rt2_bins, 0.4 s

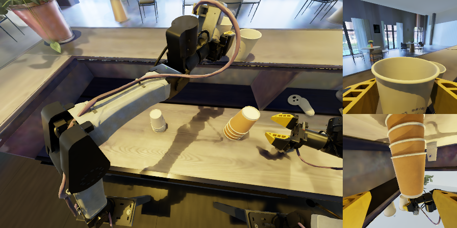R 321 -314 140, 53 80 -26, -81 57 10, 93. L 512 -59 394, 78 -61 14, -61 -79 0, 65. Camera 81 50 567, 54 7 -84, 8 -100 -4

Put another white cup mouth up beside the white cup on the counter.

0 127 132 123 129 130 131 1 140 116 108 127 135 123 88
